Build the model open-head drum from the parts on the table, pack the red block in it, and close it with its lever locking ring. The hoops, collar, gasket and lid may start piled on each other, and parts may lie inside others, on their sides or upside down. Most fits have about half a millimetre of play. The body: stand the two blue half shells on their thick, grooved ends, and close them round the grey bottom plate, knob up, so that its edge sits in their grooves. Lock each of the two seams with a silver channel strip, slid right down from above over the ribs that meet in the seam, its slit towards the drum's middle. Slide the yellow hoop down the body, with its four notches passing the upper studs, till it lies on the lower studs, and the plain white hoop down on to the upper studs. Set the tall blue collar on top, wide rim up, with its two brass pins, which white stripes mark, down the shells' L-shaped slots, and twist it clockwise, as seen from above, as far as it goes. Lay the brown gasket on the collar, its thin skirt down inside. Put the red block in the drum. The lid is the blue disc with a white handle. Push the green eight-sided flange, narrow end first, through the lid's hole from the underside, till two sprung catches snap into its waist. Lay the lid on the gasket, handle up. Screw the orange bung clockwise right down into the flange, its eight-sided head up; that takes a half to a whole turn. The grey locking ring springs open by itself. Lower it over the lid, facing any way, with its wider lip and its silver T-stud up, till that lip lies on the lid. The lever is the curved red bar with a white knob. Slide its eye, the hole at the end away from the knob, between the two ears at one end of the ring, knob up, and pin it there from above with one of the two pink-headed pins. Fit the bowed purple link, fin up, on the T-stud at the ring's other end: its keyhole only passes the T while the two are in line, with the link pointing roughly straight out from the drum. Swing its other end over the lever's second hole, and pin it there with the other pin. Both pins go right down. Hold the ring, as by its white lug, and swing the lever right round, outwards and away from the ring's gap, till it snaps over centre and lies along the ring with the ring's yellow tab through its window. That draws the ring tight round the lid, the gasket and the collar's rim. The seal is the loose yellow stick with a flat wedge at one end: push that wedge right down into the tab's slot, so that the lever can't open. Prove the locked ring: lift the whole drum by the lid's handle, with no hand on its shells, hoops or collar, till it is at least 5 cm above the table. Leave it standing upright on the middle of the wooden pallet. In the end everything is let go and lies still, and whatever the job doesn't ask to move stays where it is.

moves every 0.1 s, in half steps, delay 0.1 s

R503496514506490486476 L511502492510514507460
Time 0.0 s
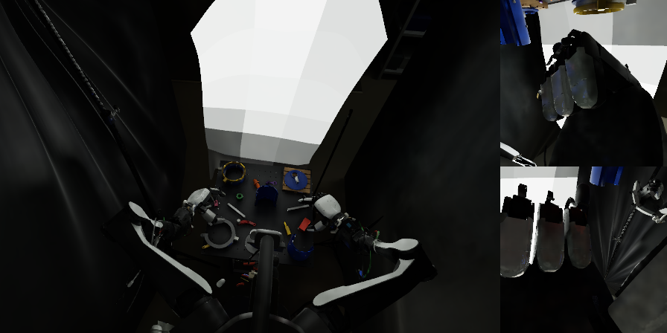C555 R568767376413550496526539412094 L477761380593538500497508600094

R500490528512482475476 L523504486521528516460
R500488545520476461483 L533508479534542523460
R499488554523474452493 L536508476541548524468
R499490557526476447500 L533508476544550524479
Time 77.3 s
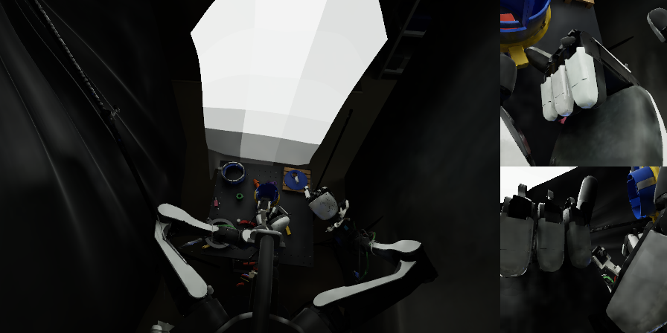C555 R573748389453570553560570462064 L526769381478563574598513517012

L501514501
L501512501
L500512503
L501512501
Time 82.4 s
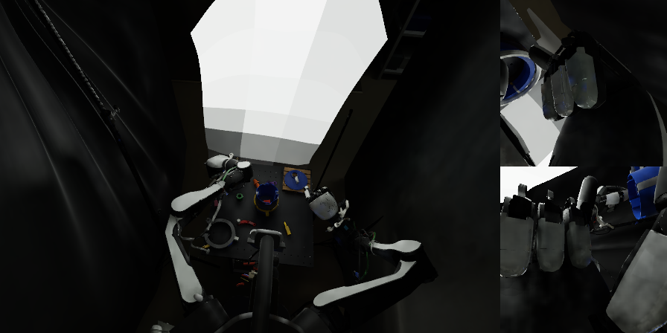C555 R573748389453570553560570462064 L475769421511599512418502558025

L506522500
L506508500
hold
hold
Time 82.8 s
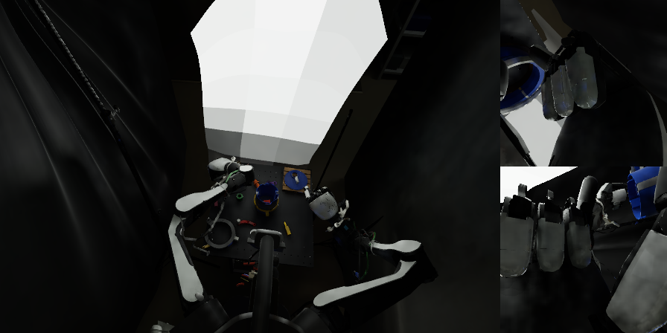C555 R573748389453570553560570462064 L476773421510599512419501559025

hold
L499506507
L498514510
L501520507
L504528501
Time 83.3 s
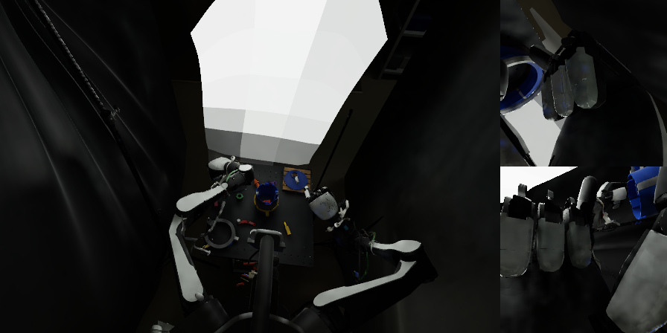C555 R573748389453570553560570462064 L476774422510599513419501558025

L506522500
L504516499
L504508499
L503504500
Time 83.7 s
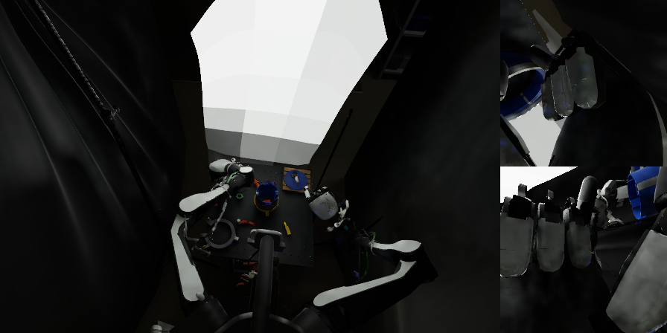C555 R573748389453570553560570462064 L476777422510599513419501559025

hold
hold
hold
hold
L501502499500502500473
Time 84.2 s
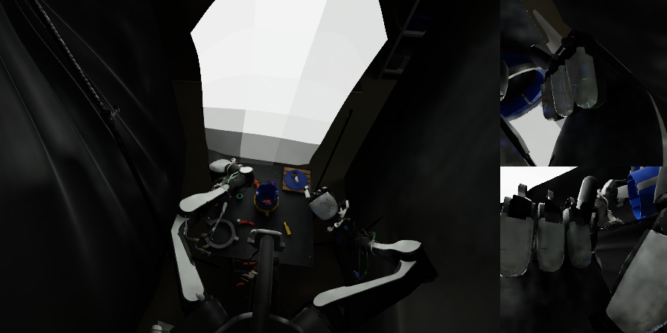C555 R573748389453570553560570462064 L476778423510599513419501559025

L501500499500502500473
L500500500500500500484
hold
hold
